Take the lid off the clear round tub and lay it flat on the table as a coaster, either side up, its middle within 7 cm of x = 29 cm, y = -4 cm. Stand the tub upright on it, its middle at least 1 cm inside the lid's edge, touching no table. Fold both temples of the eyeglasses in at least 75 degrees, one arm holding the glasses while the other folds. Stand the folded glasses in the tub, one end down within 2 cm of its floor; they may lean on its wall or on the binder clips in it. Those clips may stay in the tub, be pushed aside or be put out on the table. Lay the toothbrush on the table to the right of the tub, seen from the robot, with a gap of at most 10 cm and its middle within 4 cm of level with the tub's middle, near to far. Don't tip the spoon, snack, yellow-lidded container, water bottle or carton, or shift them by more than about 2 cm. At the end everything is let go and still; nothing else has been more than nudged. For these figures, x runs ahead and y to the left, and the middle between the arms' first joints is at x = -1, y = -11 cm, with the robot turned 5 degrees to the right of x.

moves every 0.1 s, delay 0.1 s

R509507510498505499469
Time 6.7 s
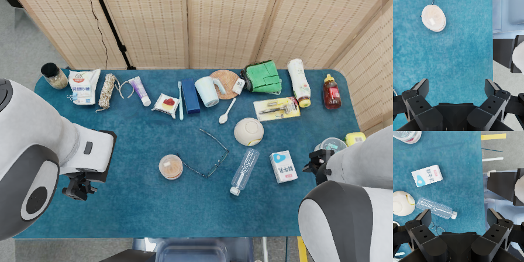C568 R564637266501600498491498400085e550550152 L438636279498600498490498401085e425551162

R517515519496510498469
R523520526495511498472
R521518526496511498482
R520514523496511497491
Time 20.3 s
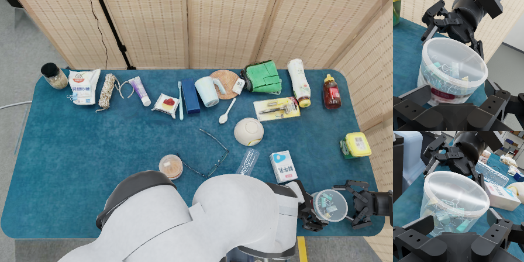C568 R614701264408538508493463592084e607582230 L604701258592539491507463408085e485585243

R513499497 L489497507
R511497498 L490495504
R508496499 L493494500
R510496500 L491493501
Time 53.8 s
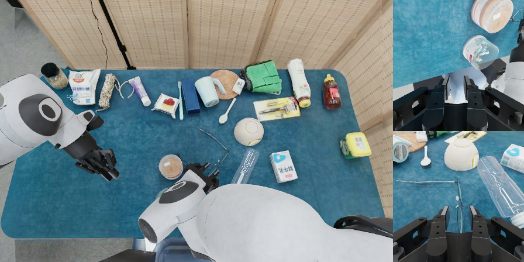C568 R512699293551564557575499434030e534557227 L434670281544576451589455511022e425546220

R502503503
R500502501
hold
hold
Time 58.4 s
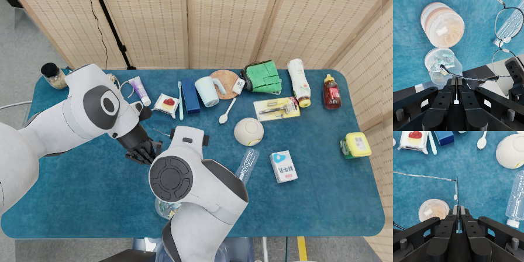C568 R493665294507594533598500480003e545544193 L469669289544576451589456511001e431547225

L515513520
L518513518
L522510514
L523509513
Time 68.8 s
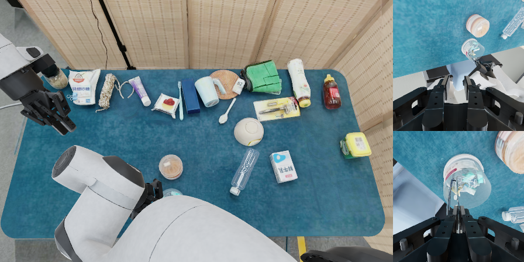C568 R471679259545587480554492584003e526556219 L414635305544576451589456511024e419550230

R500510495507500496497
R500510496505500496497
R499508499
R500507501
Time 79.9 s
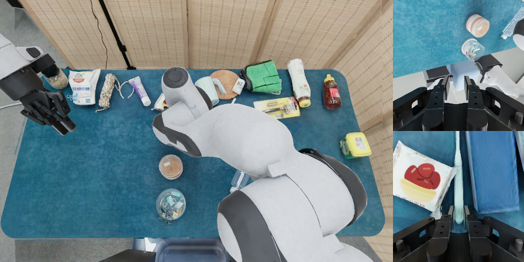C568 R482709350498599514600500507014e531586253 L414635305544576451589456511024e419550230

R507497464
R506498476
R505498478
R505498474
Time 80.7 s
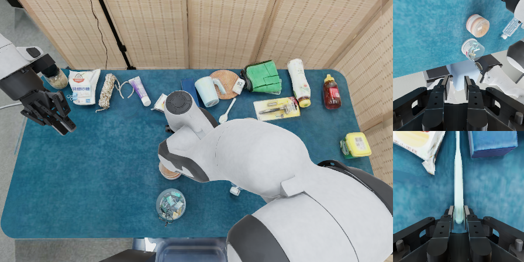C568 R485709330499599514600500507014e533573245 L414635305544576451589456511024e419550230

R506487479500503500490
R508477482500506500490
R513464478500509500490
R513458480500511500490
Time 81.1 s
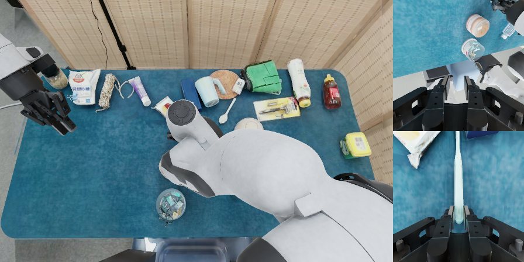C568 R488703321499599514600501501014e534567239 L414635305544576451589456511024e419550230

R508473491499507500490
R503492496
R500506499
R500503500
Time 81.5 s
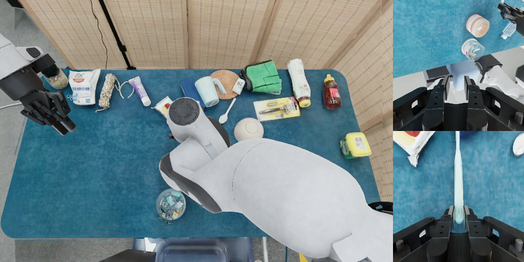C568 R491694318500599514600501493014e537559231 L414635305544576451589456511024e419550230

R500497500
R500498499
hold
hold
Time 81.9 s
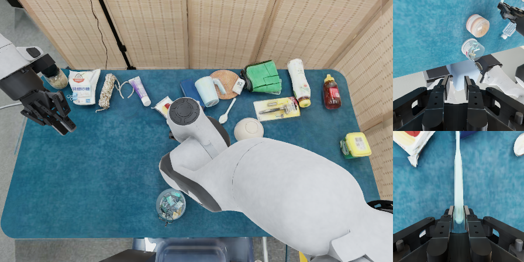C568 R491694318500599514600501493014e537560232 L414635305544576451589456511024e419550230

hold
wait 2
R503488491500508500490 L506507505502500502526
R506476482500516500490 L512514509505500503526
R505479484500510499490 L511512506504500502523
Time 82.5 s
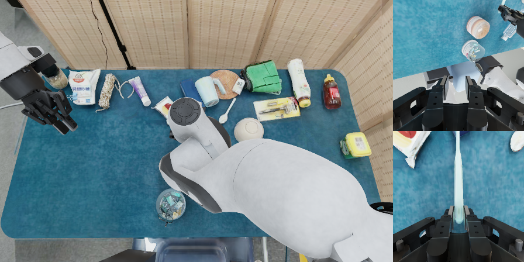C568 R492692316501599514599502485014e537559230 L415636307542577453590457510031e420550230

R505482484500510499490 L510510505503499502514
R508486483500517500490 L509511509505498503506
R510483480500519500490 L515517511507499504500
R507484480499518500490 L518518509506500504500
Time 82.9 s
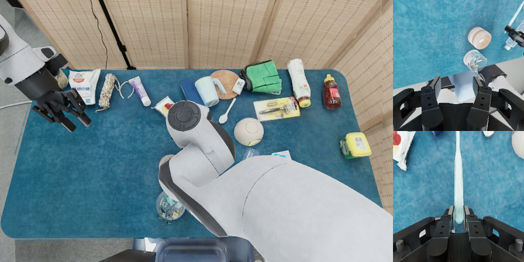C568 R494684309504599513593501464014e538553221 L419642311539582458591460508050e421549229

R506495485498518500490 L515516510506499504500
R506499488499519501490 L514516511506499504500
R506498487500519501490 L515517510506499503500
R506498485499518500490 L515516509506499503500
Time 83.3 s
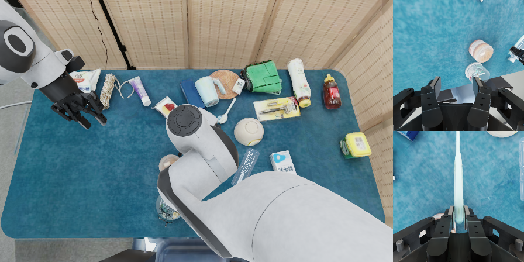C568 R496682304505599510582502443014e540550216 L425648315535587465593464505050e424549228

R507499485499518500490 L514516510507499504500
R506499486499518500490 L515515510507499504500
R507499485499518500490 L515516510506500504500
R506499485499519500490 L513516510506500504500
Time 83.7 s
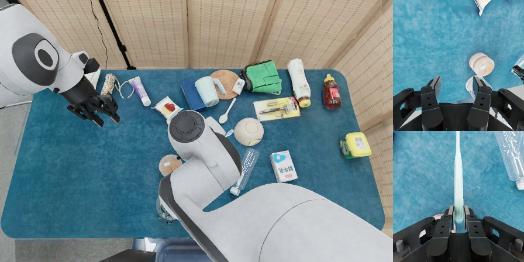C568 R499682297507599507560501420014e541548212 L432655320530592474595469503050e426548227

R506499486500519500490 L513517511506499504500
R507499486500518499490 L514517510506499504500
R507499485500518499490 L514517510506499504500
R506499485499518499490 L513517511506499504500
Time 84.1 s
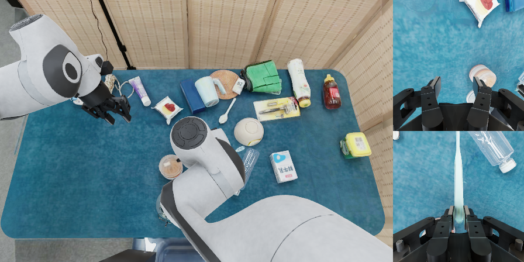C568 R501682292509600504539501408014e542547209 L437661324526595481596474501050e427548228

R506500485500518499490 L513517511506500504500
R506500486500519499490 L513517511506500504500
R506501487500519499490 L514516511506499505500
R506501487500518499490 L514516510506499505500
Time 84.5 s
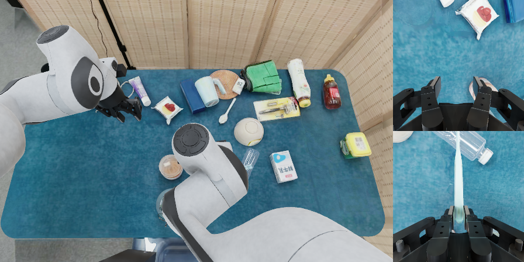C568 R504682286510599501508500400014e543546206 L444669329520597491598480500050e429549230

R505502489500518498490 L515516510506499504500
R504503489500518498490 L514517510506499504500
R503508489500518499490 L514517510506500504500
R503513487500519499490 L515516509506500504500
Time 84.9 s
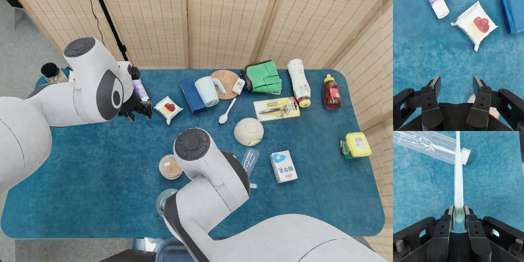C568 R506684281512599497481500402014e543546205 L450676333514599499599485499050e432551234

R502522488500519500490 L515516509506499504500
R499528492500518500490 L514516508506499505500
R497532495500518500490 L515516508506499505500
R498531496500518499490 L515515508506499504500
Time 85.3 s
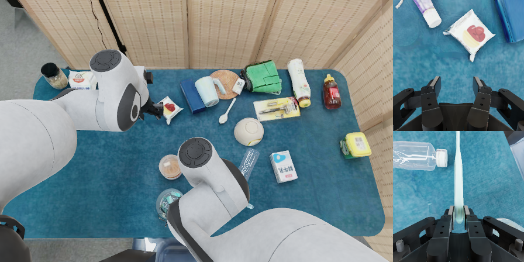C568 R506693276511599494454499411014e541547209 L457682337509599507600491499050e434553238

R498517499500510500490 L508509505504500502500
R499514501500503500490 L506507503503500502500
R500514501 L506506503503500503500
R500519500500502500490 L510508504503500503500
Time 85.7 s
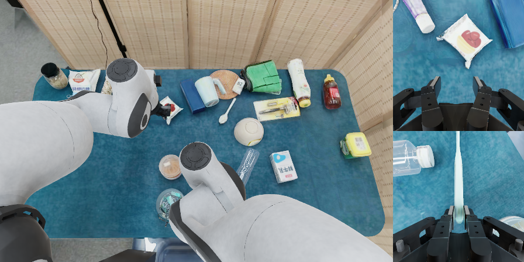C568 R506701275510599492443499418014e538551216 L461686339505599513600495499050e437555240

R499516501 L508508503503499502500
R499507502 L503505504503499502500
R500504501 L503504503503500502500
R501504501 L506505502
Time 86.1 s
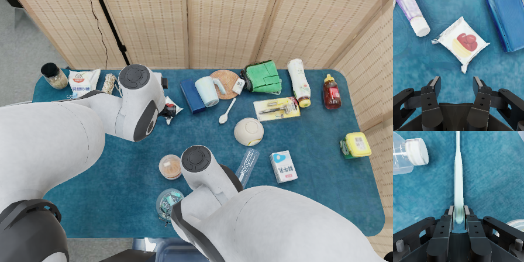C568 R506707275510599492442499418014e536553221 L465689340502599517600498499050e439557242

R501504501 L505505502502500501500
R500503501 L504505503
R500503501 L505504503502500502500
R500503501 L503503502
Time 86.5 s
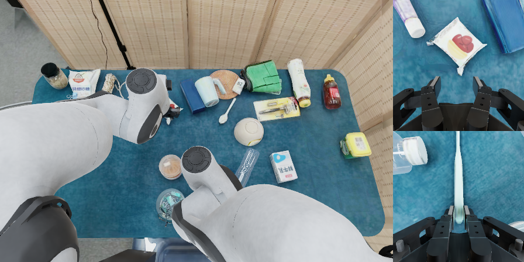C568 R506708275510599492442499418014e536554222 L467691341501598519600499499050e441558243

R500502501
hold
hold
hold
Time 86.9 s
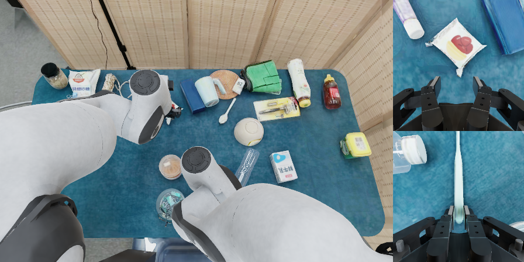C568 R506709275510599492442499418014e535554222 L467692341500598520600500499050e442558244

hold
hold
R500500501500500499516 L502515504
R500500500500500499516 L503529508
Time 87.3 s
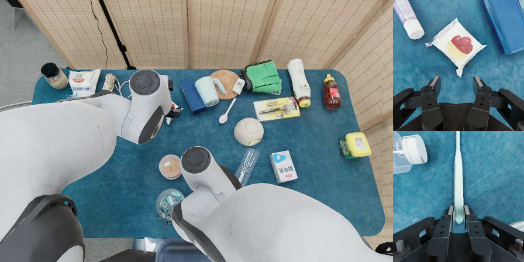C568 R506709275510599492442499419014e535554222 L467692341500598520600500499050e442559245

R500500500500500500516 L503529509
R502488500500500500508 L503524510
R503476501 L502520510
R506465501 L501521512
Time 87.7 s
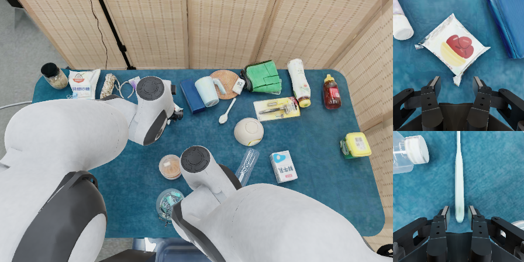C568 R506708276511599492442500419030e535554222 L469702344500598520600500499050e444564251

R508465502 L500520513
R516470504 L501506511501496500500
R520473507 L502499509500492500500
R517479506 L503500505500493500500
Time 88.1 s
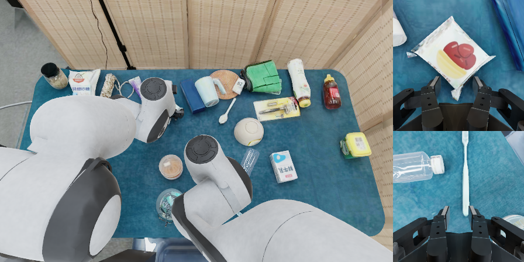C568 R509694278511599492442500419030e541548211 L469709348500598520600500501050e446570256

R516479506 L504501507500491500500
R517477507 L502502507500488500500
R518477507 L503502507499490501500
R518476507 L504501507499489500500
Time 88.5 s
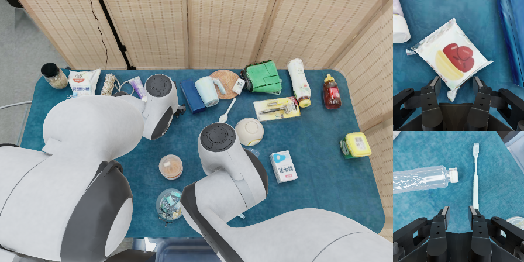C568 R517685281511599492442500419030e546546204 L470708350497598520599500515050e450571256

R518477507 L502501508500487500500
R517478508 L501501507500490501500
R518477508 L503501506500490501500
R517477507 L502501507500487500500
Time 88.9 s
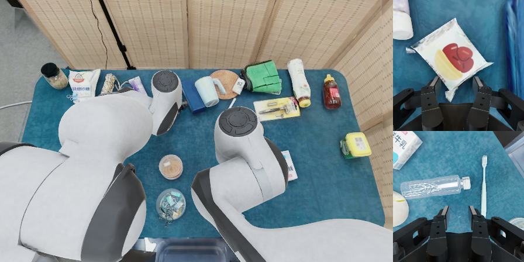C568 R525674285511599492442500419030e550544198 L471708353493598519595500533050e454573257

R516478507 L500501507500489500500
R510488503 L501501504499495500500
hold
R498503498 L503498494
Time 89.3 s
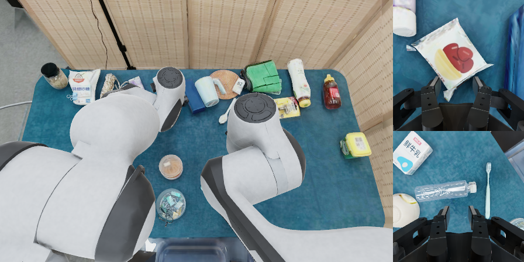C568 R531667288510599492442500419030e552543194 L472709355491598518590500543050e456575257

L507496486
L508482484
L505469488
L500472495
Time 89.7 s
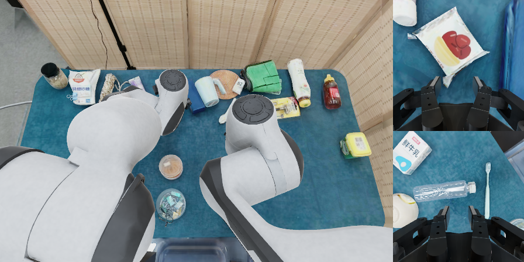C568 R530668287511599492442500418030e551543195 L475704351491598518590500543050e457571253

L499474494
L502478494
L503474494
L501483496
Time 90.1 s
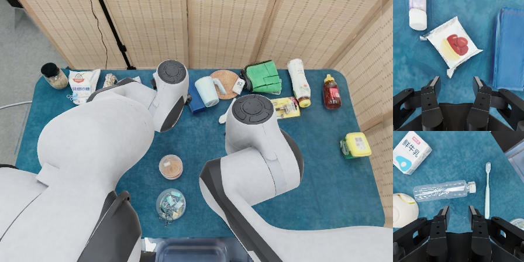C568 R530668287511599492442500418030e551543195 L475692349491598518590500543050e455564247

L499490497
L500493497
L501487498
L500487497
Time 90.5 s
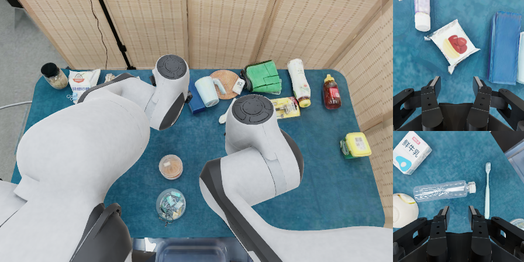C568 R530668287511599492442500418030e551543195 L476687348491598518590500543050e453561244

L500492498
L500495498
L501494498
L500492498
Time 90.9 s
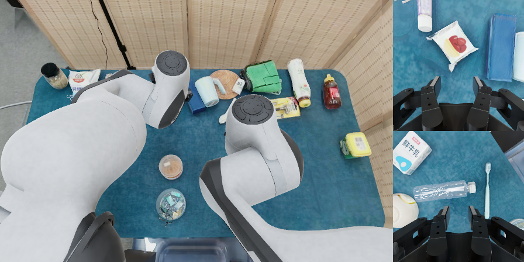C568 R530668287511599492442500418030e551543194 L476683347491598518590500543050e452559242

L500492498
L500496499
hold
hold
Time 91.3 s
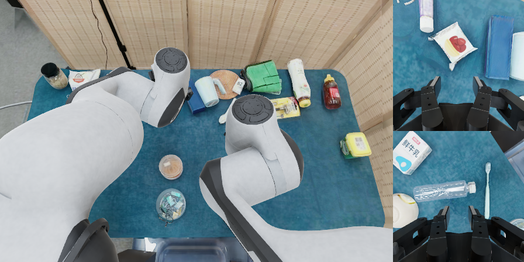C568 R530668287511599492442500418030e551543194 L476681346491598518590500543050e452558240

hold
hold
hold
hold
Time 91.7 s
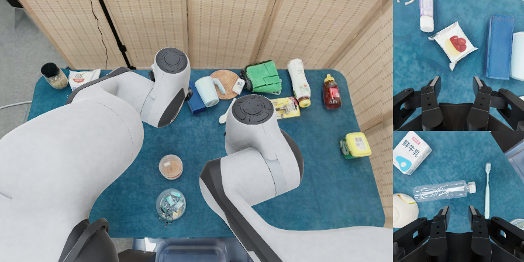C568 R530668287511599492442500418030e551543194 L476681346491598518590500543050e452558240

hold
hold
hold
hold
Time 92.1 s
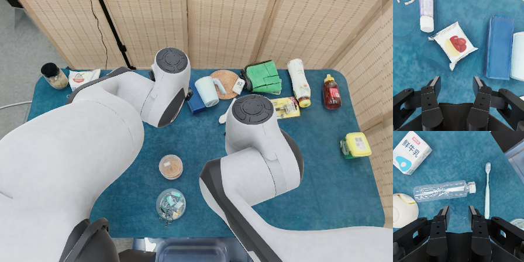C568 R530668287511599492442500418030e551543194 L476681346491598518590500544050e452558240

hold
hold
hold
hold
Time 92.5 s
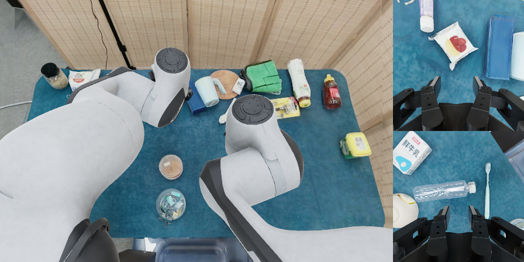C568 R530668287511599492442500418030e551543194 L476681346491598518590500544050e452558240

done
